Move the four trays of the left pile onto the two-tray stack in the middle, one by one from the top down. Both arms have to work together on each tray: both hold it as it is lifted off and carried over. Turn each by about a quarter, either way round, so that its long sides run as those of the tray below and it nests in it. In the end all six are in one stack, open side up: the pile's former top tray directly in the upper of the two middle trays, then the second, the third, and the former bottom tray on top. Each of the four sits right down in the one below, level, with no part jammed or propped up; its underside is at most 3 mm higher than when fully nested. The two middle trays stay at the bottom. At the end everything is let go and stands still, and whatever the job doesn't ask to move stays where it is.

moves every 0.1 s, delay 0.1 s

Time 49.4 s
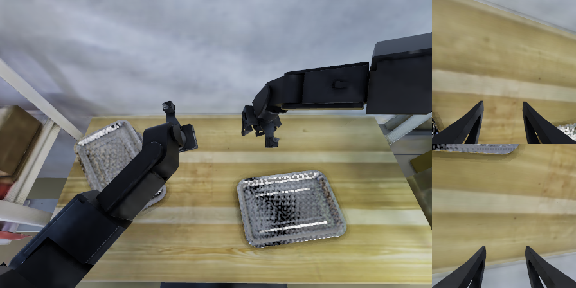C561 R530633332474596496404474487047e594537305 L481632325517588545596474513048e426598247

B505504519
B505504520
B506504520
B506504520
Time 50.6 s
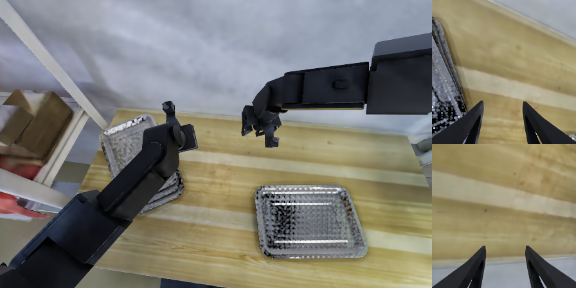C561 R530633332474596496404474487047e594537305 L481632325517588545596474513048e426598247

B506504520
B506504519
B505504519
B505504519
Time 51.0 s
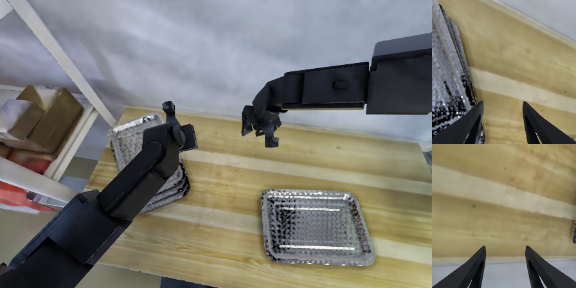C561 R530633332474596496404474487047e594537305 L481632325517588545596474513048e426598247

B505503519
B506503520
B506503520
B506504520
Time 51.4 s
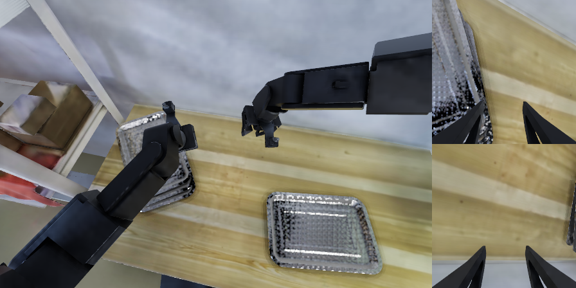C561 R530633332474596496404474487047e594537305 L481632325517588545596474513048e426598247

B506504520
B506504519
B506504519
B505504519
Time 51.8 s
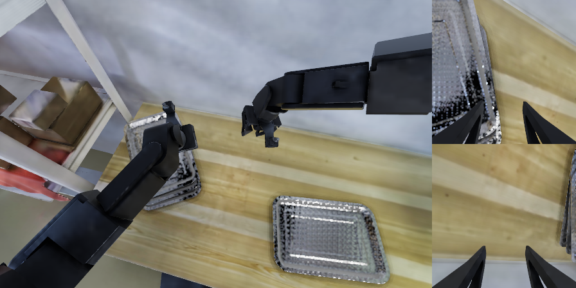C561 R530633332474596496404474487047e594537305 L481632325517588545596474513048e426598247

B505504519
B505504520
B506504520
B506503520
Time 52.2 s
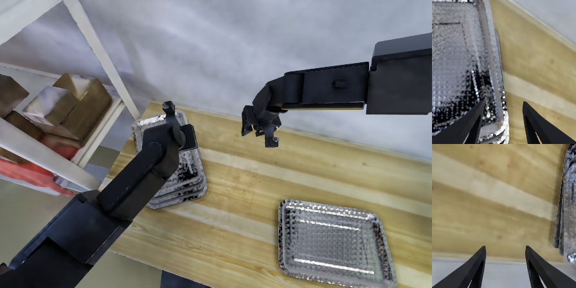C561 R530633332474596496404474487047e594537305 L481632325517588545596474513048e426598247

B506503520
B506503519
B506504519
B506504520
